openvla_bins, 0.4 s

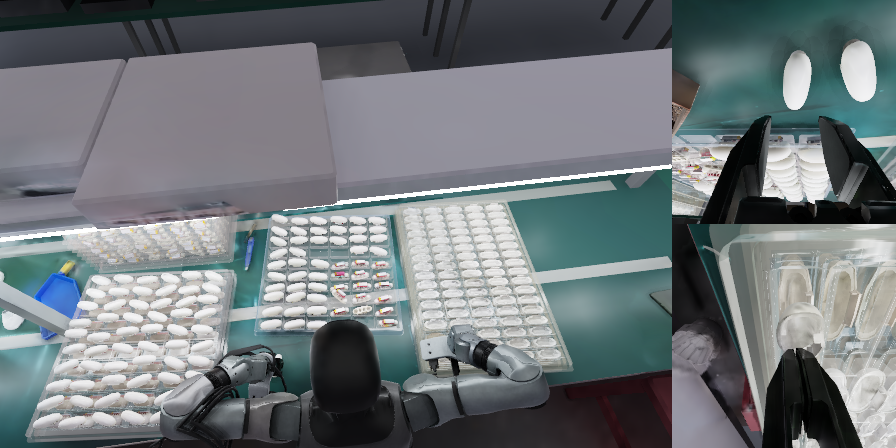R 314 358 944, 12 58 81, 1 -81 58, 0. L -172 379 962, 8 29 95, -99 -9 11, 35. Camera 1079, -3 -57 -82

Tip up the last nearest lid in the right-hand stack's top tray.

135 123 123 129 128 127 0 128 128 128 128 128 128 112
